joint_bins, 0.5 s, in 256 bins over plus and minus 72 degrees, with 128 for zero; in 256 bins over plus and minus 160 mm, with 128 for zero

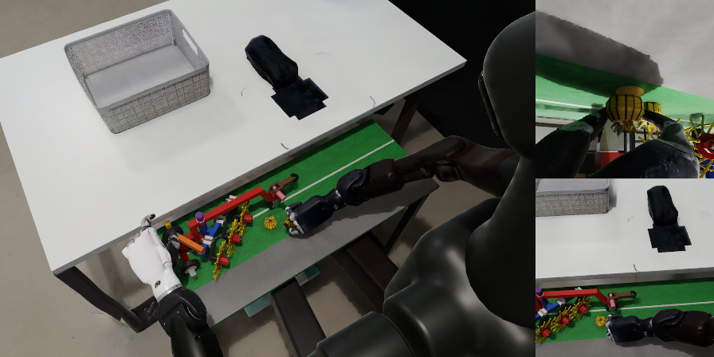R joints -51 -13 94 37 -102 5 -30, 408 52 -108, 60 37 -71, -52 85 0, 32, tips 1 86 168, -1 136 184, -14 93 121, -32 100 124, -51 106 119. L joints -1 37 -3 -3 25 8 14, 450 362 72, 74 -43 -52, 68 40 62, 51, tips -4 89 165, -5 159 169, 12 111 112, 28 109 113, 48 110 110. Camera -14 345 882, 48 -26 -84, -47 -88 0

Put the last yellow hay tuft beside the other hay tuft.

130 131 128 135 127 130 124 0 128 128 128 128 128 128 128 128 128 128 128 128 128 128 128 128 128 128 128 128 128 128 153 128 128 128 128 128 128 128 128 128 128 128 128 128 128 128
